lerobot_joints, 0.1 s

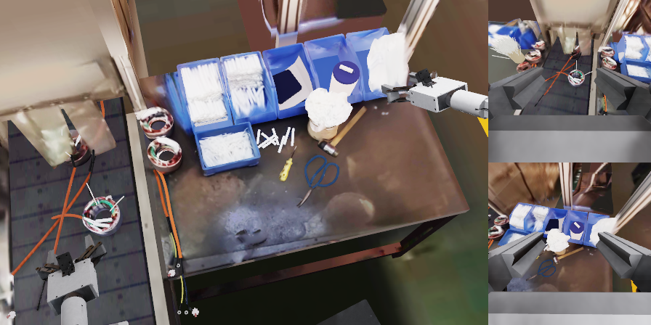R joints 107 -85 -63 -81 14 54 -9, 737 -448 420, 73 1 -68, 0 -100 -2, 74. L joints 79 95 -97 -82 12 43 -16, 701 479 389, 76 0 -65, -2 -100 -3, 74. Torso joints 323. Base. Camera 281 228 1506, 36 -17 -92, -44 -90 0
{"right_j1.pos": 106.9, "right_j2.pos": -84.8, "right_j3.pos": -63.5, "right_j4.pos": -81.2, "right_j5.pos": 13.7, "right_j6.pos": 53.6, "right_j7.pos": -9.1, "right_grip.pos": 100, "left_j1.pos": 78.6, "left_j2.pos": 95.2, "left_j3.pos": -96.7, "left_j4.pos": -82.3, "left_j5.pos": 12.1, "left_j6.pos": 43.0, "left_j7.pos": -16.3, "left_grip.pos": 100, "t1.pos": 323.0, "forward.pos": 0.0, "left.pos": 0.0, "turn_left.pos": 0.0}

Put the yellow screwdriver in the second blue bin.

{"right_j1.pos": 106.9, "right_j2.pos": -84.8, "right_j3.pos": -63.5, "right_j4.pos": -81.2, "right_j5.pos": 13.7, "right_j6.pos": 53.6, "right_j7.pos": -9.1, "right_grip.pos": 100, "left_j1.pos": 78.6, "left_j2.pos": 95.2, "left_j3.pos": -96.7, "left_j4.pos": -82.3, "left_j5.pos": 12.1, "left_j6.pos": 43.0, "left_j7.pos": -16.3, "left_grip.pos": 100, "t1.pos": 323.0, "forward.pos": 9.6, "left.pos": 2.8, "turn_left.pos": 0.0}
